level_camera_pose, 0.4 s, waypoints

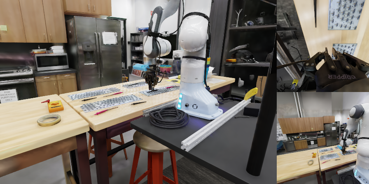R 86 299 1062, 5 100 0, -53 3 85, 26. Camera 358, 0 29 96, 100 1 0
R522575515505600500447503585026

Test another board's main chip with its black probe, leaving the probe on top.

R497577482500600500449500586026
